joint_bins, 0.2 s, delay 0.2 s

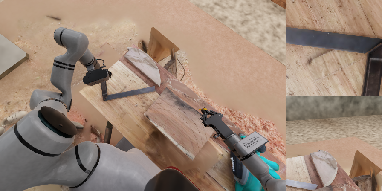R joints 19 107 -92 -75 -86 -65 99, 386 -36 160, 32 87 -38, 94 -34 0, 6. L joints 0 -96 57 95 143 111 -39, 192 463 72, 5 -1 -100, -88 47 -5, 64. Camera 126 122 721, 21 17 -96, 68 -74 2

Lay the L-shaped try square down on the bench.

128 128 128 128 128 128 128 0 128 130 128 126 128 130 136 255
